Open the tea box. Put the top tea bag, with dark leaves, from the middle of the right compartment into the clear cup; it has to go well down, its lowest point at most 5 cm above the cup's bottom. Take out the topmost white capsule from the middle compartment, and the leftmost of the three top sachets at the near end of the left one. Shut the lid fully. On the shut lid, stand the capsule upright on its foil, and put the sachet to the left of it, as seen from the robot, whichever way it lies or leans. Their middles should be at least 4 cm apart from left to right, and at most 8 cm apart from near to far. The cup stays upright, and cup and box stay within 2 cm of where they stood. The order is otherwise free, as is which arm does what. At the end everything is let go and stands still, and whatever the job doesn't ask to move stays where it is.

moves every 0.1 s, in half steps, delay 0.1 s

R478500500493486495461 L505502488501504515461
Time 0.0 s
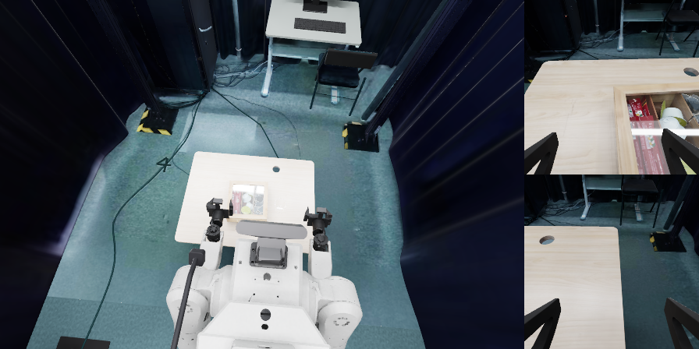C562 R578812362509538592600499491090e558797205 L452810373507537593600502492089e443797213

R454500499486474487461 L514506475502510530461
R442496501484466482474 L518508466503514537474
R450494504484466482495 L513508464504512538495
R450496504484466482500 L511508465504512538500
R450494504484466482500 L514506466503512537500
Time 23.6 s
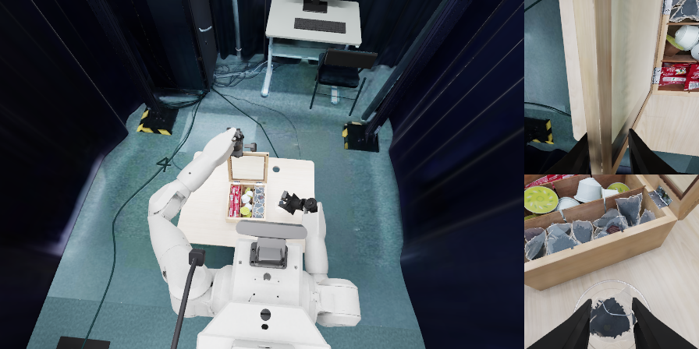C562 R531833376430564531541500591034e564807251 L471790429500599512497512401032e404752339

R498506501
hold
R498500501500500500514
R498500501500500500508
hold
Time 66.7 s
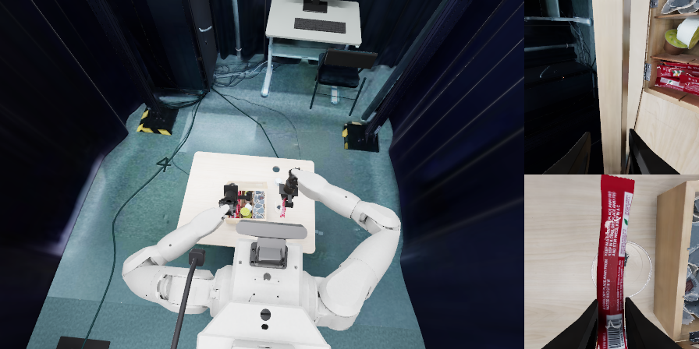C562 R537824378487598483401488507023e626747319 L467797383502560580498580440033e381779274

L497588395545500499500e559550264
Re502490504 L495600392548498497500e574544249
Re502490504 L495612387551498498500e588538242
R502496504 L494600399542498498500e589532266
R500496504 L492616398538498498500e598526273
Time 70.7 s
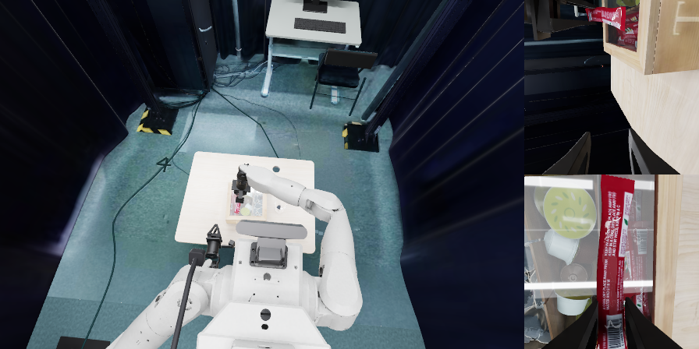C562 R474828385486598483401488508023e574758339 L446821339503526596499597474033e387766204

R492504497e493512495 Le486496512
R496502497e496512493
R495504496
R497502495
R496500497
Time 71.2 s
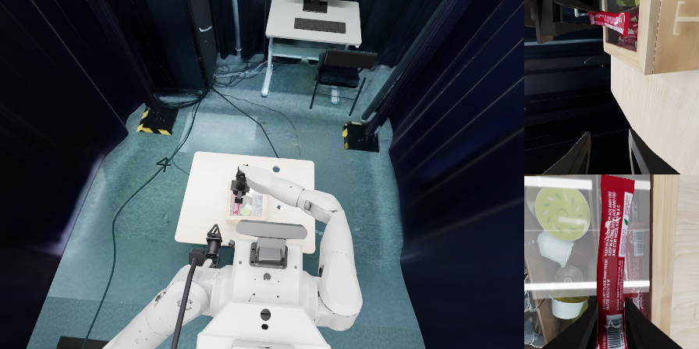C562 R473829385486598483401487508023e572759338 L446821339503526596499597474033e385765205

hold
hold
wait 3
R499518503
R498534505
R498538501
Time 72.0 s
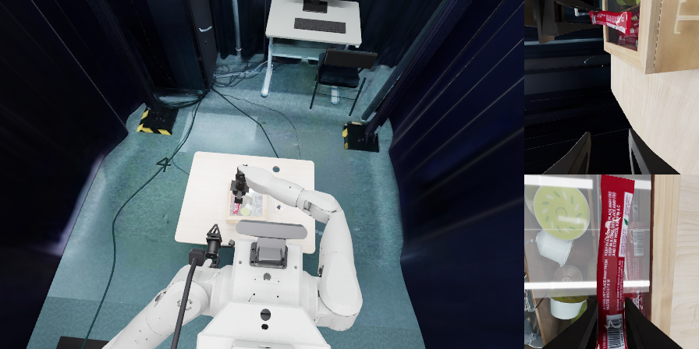C562 R473831386486598483401487508023e571759338 L446821340503526597499597474033e385765205

R500534496
R498520496
R499510498
R501504497500500500514
R501504497500500500514
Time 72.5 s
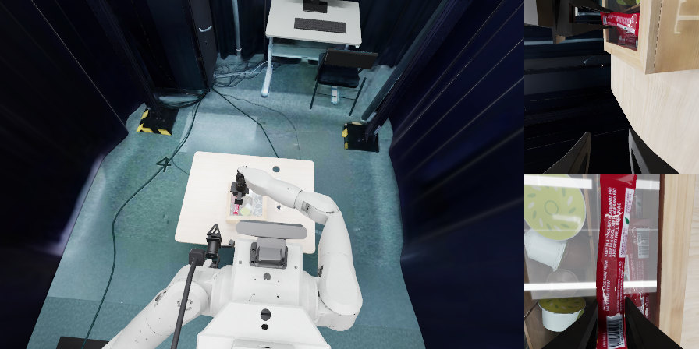C562 R472835386486598483401487508024e570761337 L446821340503526597499597474033e385765205

R501504497500502500511
hold
hold
hold
hold
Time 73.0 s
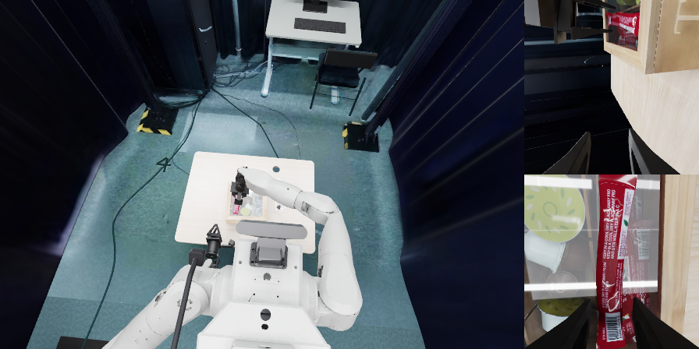C562 R472836385486598483401487509036e571760337 L446821340503526597499597474033e385765205

R500470500
R500438500
R518430513
R539436536506500499500
R564466545507500496526
R575490544505500497526
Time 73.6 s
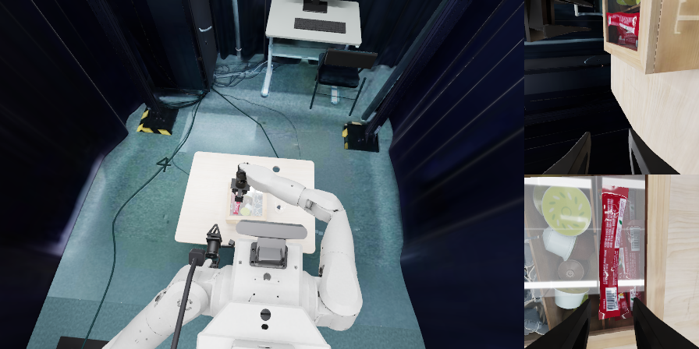C562 R476824388486598485401487507046e575757339 L446821340503526597499597474033e385765205

R576500541505502497516
R552500529
R549498529504500498500
R557496536506498499500e530498493
R567494542506500499500e537496492
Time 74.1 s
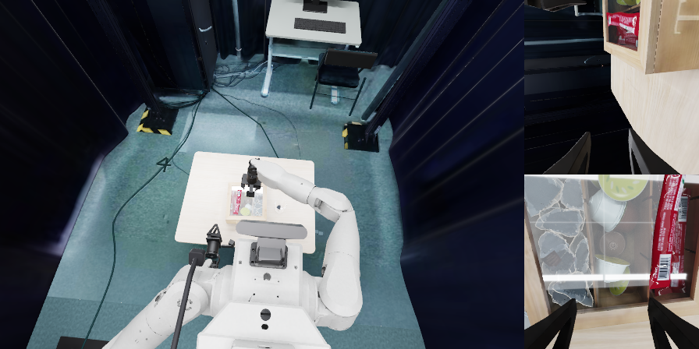C562 R490825395488599488401489506062e584755338 L446821340503526597499597474033e385765205

R552498531
R556502529503502496500
R559500535505500497500
R566498540506500499500
R552496531
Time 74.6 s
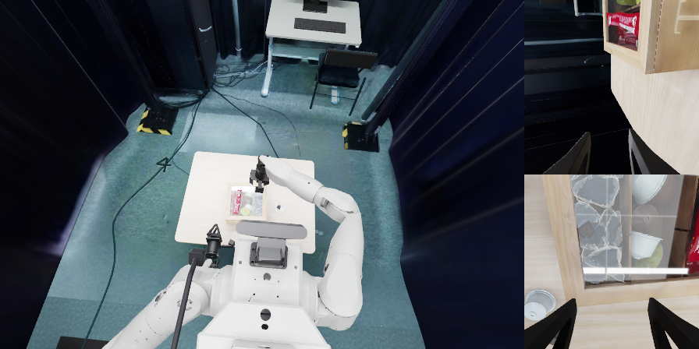C562 R503825402489599491401489505062e590754337 L446821340503526597499597474033e385765205

R557498531504502495500
R559498535505500497500
R568496543506500499500
R551494532e524476503
R558496533504502495500e525474505
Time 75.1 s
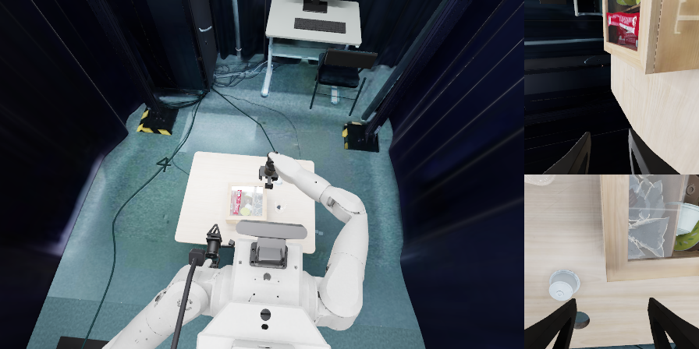C562 R516826410491599495401491505062e596751336 L446821340503526597499597474033e385765205

R561492538507500496500
R566492544508502498500
R549496529
R550518526
R540534524502500499500e502492504
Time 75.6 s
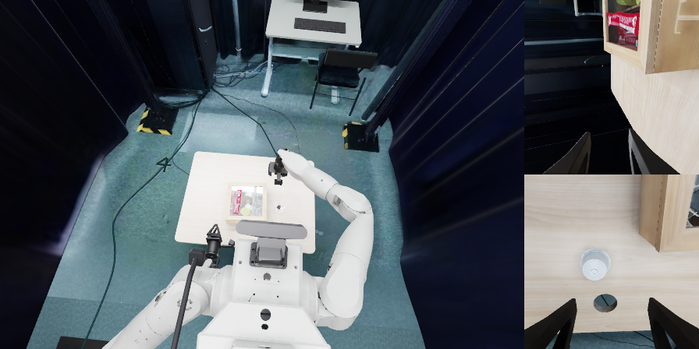C562 R528826417492600499400492506062e600748336 L446821340503526597499597474033e385765205

R534536521e498490505
R516536510
R497528508
R492530502
R494530497
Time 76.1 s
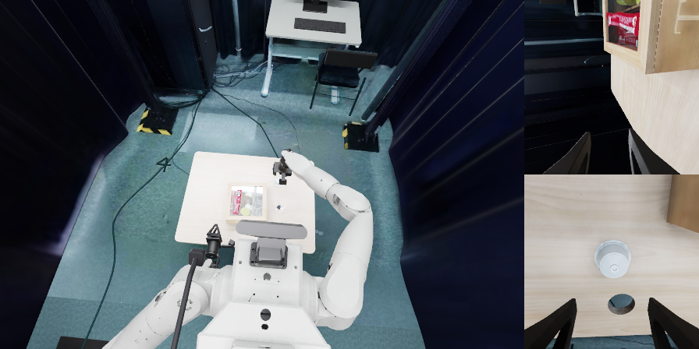C562 R533835420493600500400493506062e599748336 L446821340503526597499597474033e385765205

R500528496
R499522498
R498516501
R497514499
R497516499
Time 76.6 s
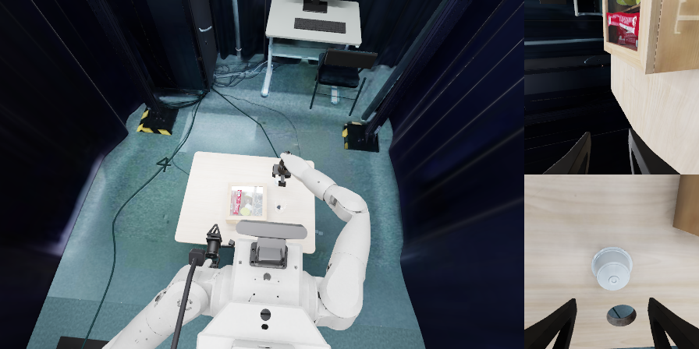C562 R533840420493600500400493506062e597751336 L446821340503526597499597474033e385765205

R497518499
R497512499
R496504497
hold
hold
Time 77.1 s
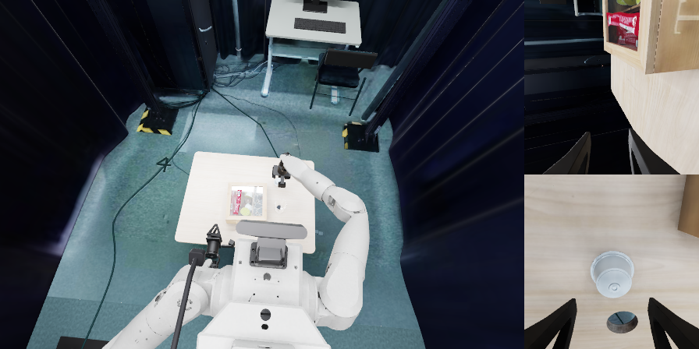C562 R533842420493600500400493506062e595752336 L446821340503526597499597474033e385765205

hold
R496518500
R493534499
R491538496
R491536491
R491528496
R495522498
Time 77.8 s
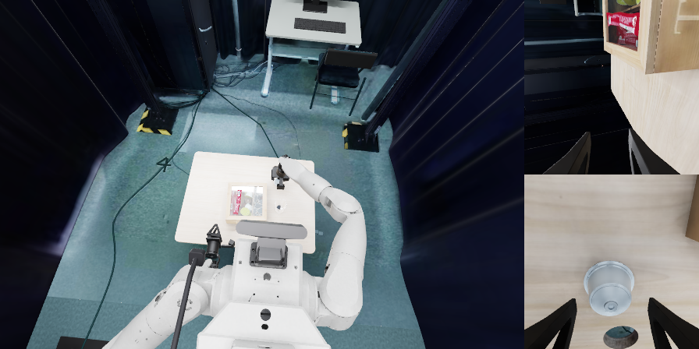C562 R532849420493600500400493506062e592754336 L446821340503526597499597474033e385765205

R496518500
R495516498
R496516497
R496516497
R499516498
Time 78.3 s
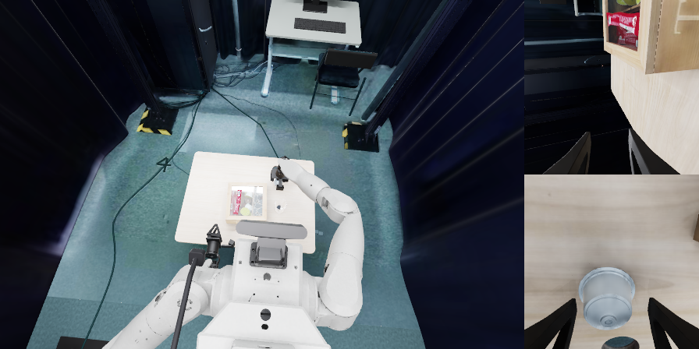C562 R531853420493600500400493506062e590756336 L446821340503526597499597474033e385765205

R499512498
R499506498
hold
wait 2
R497500499502500499495
R500500500502500499495
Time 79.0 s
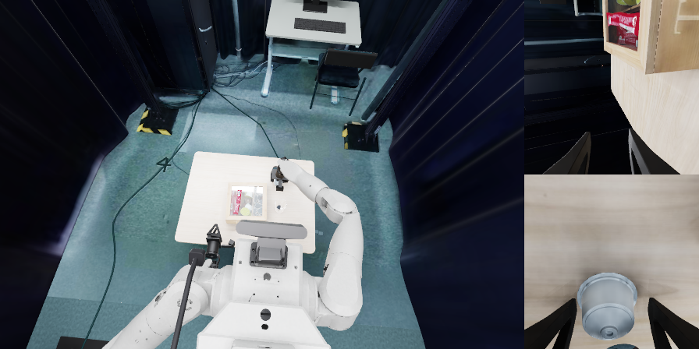C562 R531854420493600500400493506060e589756336 L446821340503526597499597474033e385765205

R502502499500500500495
R502502499500500500495
R500500500500500500495
R500500500500500500495
R502500499500500500495
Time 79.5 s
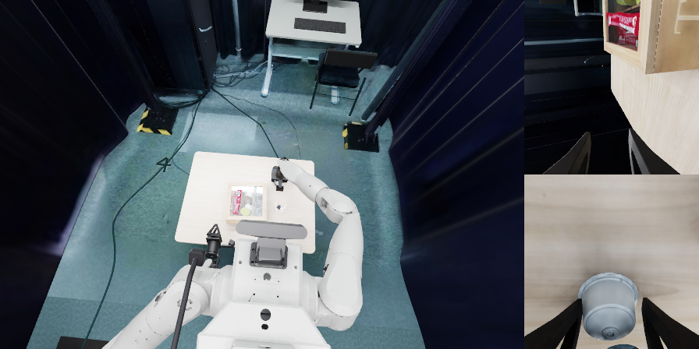C562 R531854420493600500400493506050e589757336 L446821340503526597499597474033e385765205

R500500500500500500495
R500500500500500500495
R500500500500500500495
R500500500500500500495
R500500500500500500495
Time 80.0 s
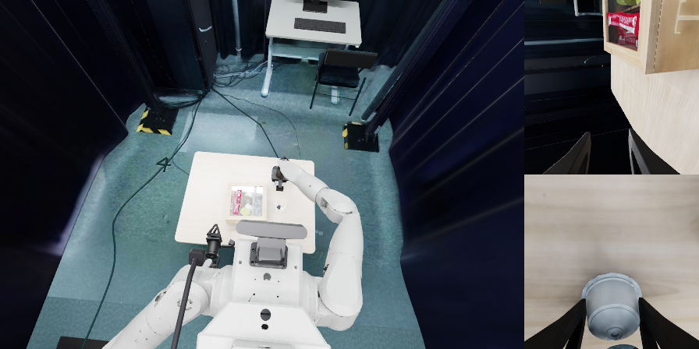C562 R531854420493600500400493506044e589757336 L446821340503526597499597474033e385765205

R500500500500500500508
hold
hold
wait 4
R500456500
R500414500
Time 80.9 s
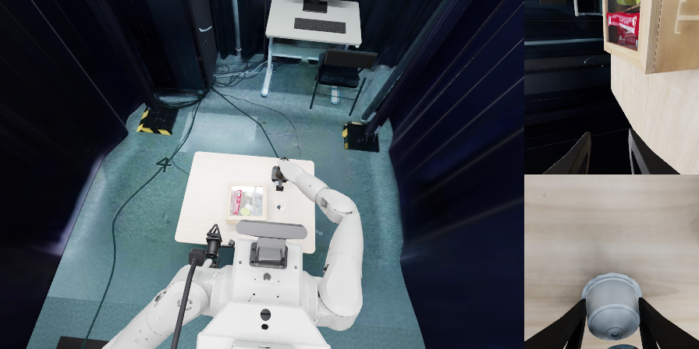C562 R531854419494600500400494506044e590756336 L446821340503526597499597474033e385765205

R499384507
R509370522
R507382512
R496400497
R474436473
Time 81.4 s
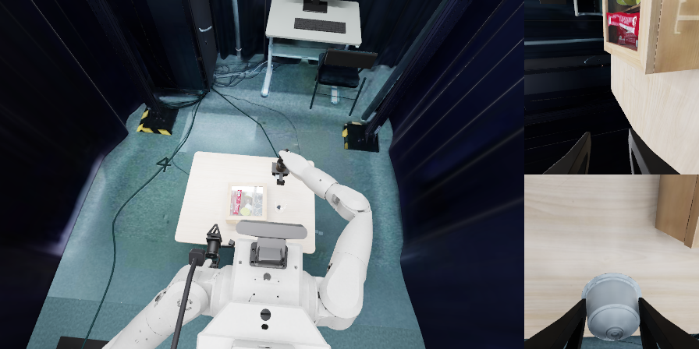C562 R530830419494600500400494506044e599747337 L446821340503526597499597474033e385765205

R458466454
R461488455
R461500452
R460504449
R457504444
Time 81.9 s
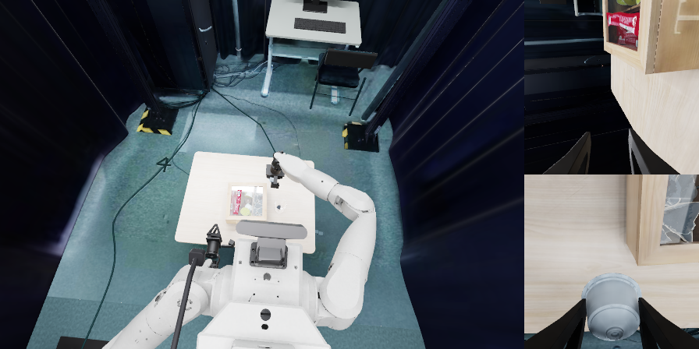C562 R520823408494600501400494506044e602746336 L446821340503526597499597474033e385765205

R451504440
R451502442
R452502444
R451502442
R446502440e485530490
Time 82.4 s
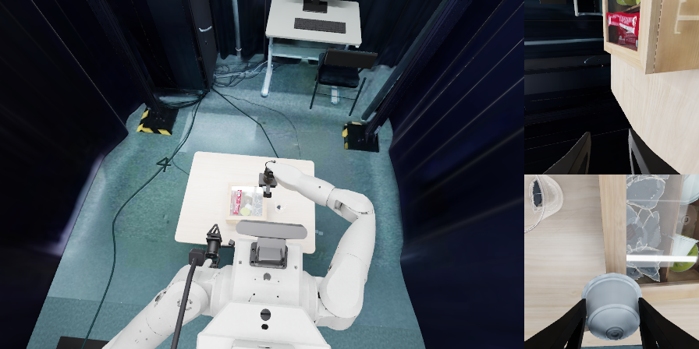C562 R510824395494600501400494507044e602749334 L446821340503526597499597474033e385765205

R447502442e483532489
R443504439
R450502443
R455500453
R466500466
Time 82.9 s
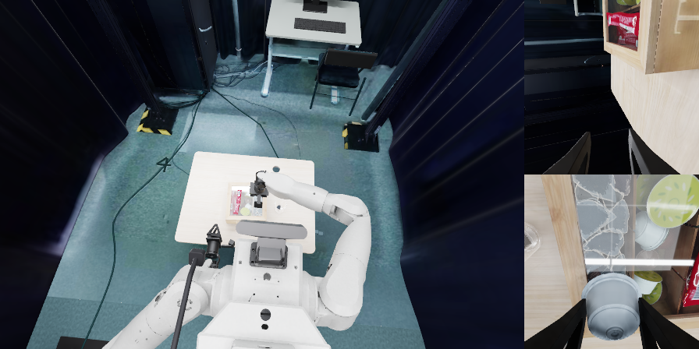C562 R498824381493600500400493506044e599755333 L446821340503526597499597474033e385765205

R479512477
R488520486
R490522489
R491520491e492522489
R493514495e492522489
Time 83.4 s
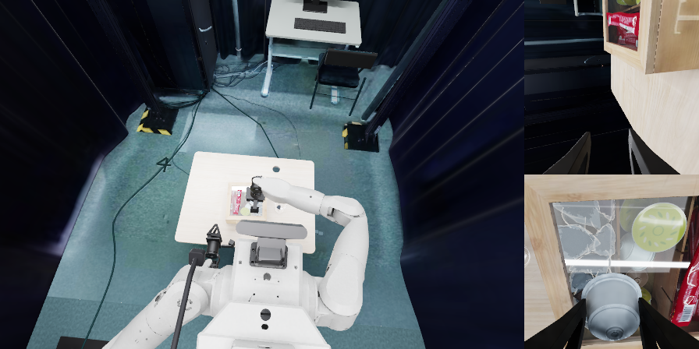C562 R495828377494600500400494506044e596757332 L446821340503526597499597474033e385765205

R492514493
R495514494
R494512497
R495508498
R495506498
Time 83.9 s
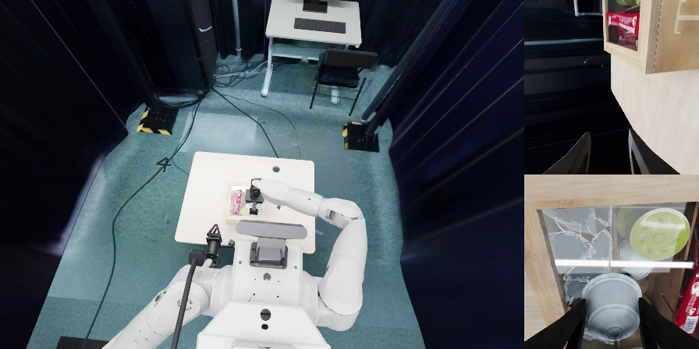C562 R494831376494600500400494506044e595760331 L446821340503526597499597474033e385765205

R496502500
hold
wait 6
R500506500
R498512501
R498510501
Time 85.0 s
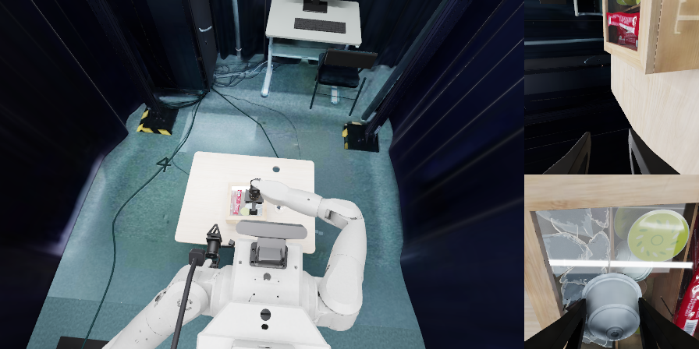C562 R494832377493600500400493506044e594761330 L446821340503526597499597474033e385765205

R498512496
R500512496
R500514496
R500514496
R500514496
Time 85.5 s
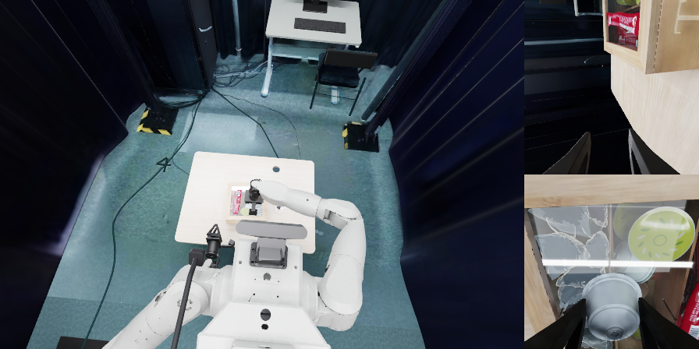C562 R493834377493600500400493506044e594762330 L446821340503526597499597474033e385765205

R500514496e497516490
R501510497e497514490
R502512495
R500500500500500500500
hold
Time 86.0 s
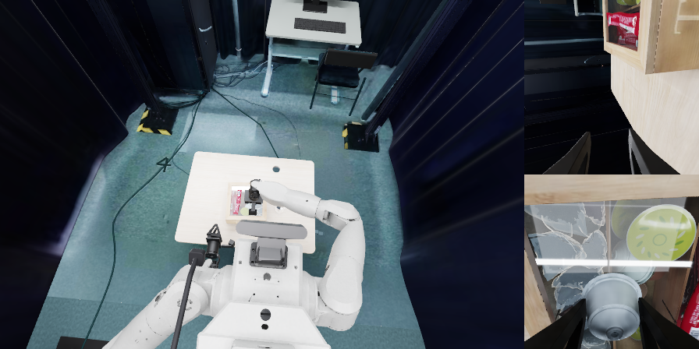C562 R493835377493600501400493506044e593763329 L446821340503526597499597474033e385765205

hold
hold
R500502500500500500521
R502502499500500500521
R502500499500500500513
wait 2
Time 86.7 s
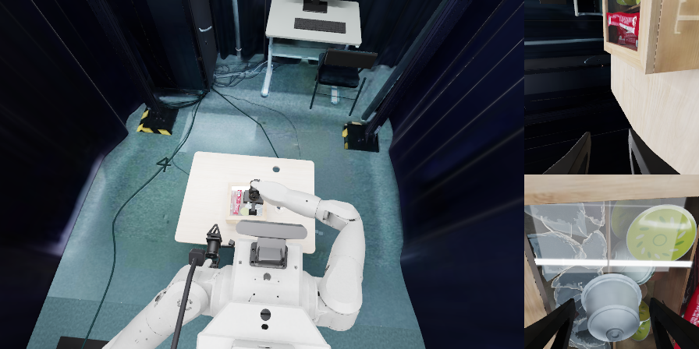C562 R493835377493600501400493506064e594762330 L446821340503526597499597474033e385765205

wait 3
R500464500
R502428499
R519410501
R541412514
R569432511
R581444505
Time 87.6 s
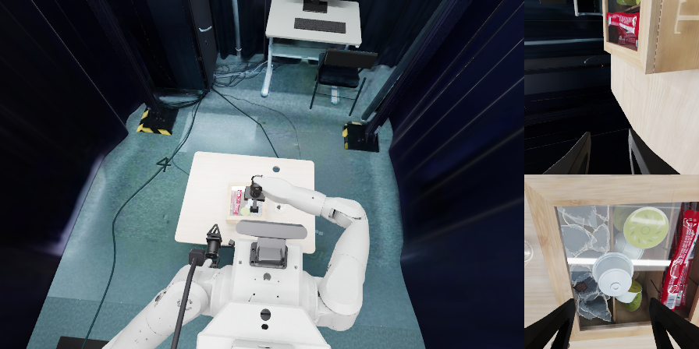C562 R498818377492600501400492505064e600758330 L446821340503526597499597474033e385765205

R558468503
R527488504
R504496503
R497496499
R497498499
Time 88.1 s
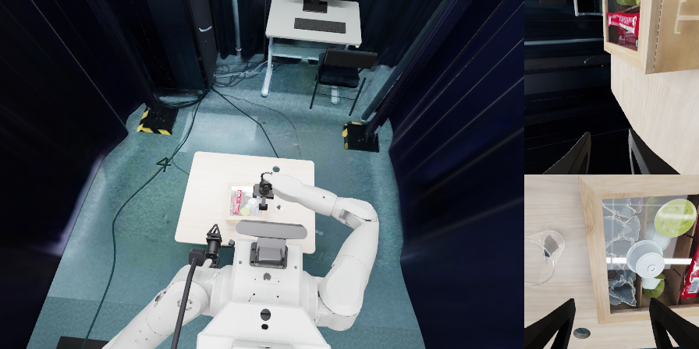C562 R506815377493600501400493506064e607754329 L446821340503526597499597474033e385765205

R497498499
hold
hold
hold
hold
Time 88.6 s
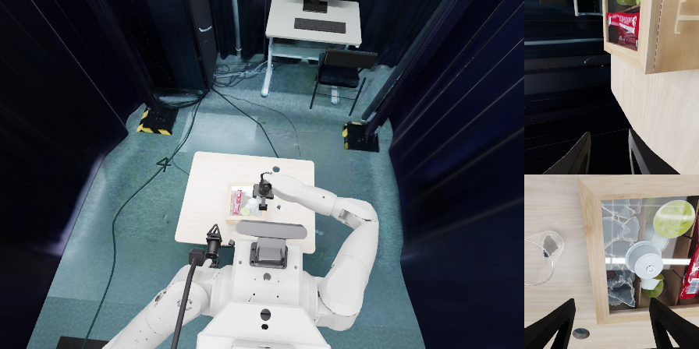C562 R506815377493600501400493506064e607754329 L446821340503526597499597474033e385765205

hold
hold
hold
hold
hold
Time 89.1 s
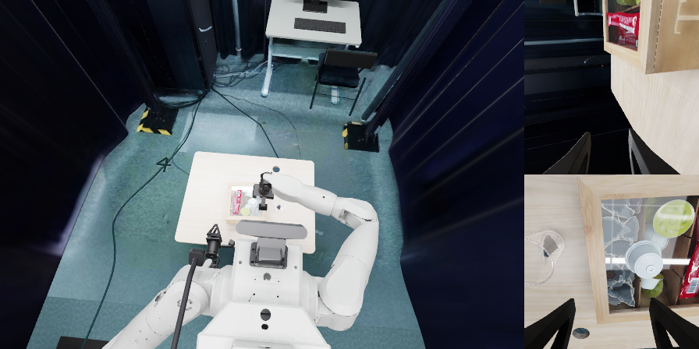C562 R506815377493600501400493506064e607754329 L446821340503526597499597474033e385765205

done
